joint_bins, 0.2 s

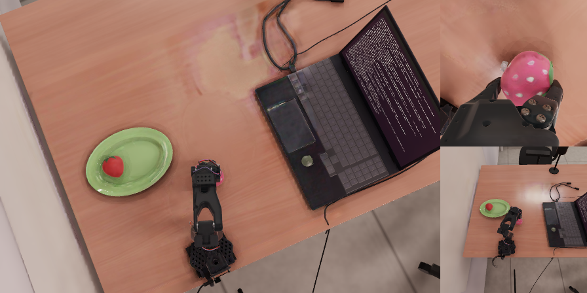R joints 23 -16 40 68 -21, 141 -64 36, -2 1 -100, 68 -73 -3, 56. Camera -96 15 1587, 19 -9 -98, -44 -90 0

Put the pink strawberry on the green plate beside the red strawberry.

116 123 64 199 127 36
